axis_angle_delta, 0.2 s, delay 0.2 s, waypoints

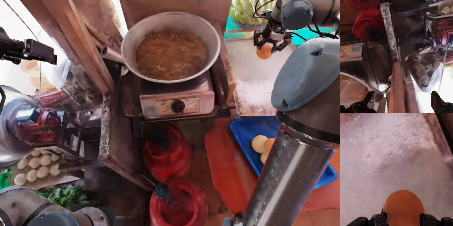R 744 -304 194, -1 0 -100, 26 96 -1, 44. L 377 372 498, 46 1 -89, -3 100 0, 88. Camera 80 -1 842, 46 10 -88, 11 -99 -5

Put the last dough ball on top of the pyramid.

right position: 0.1 0.0 0.6; rotation: 0.06 -0.90 0.43 0.8; gripper: 4.4
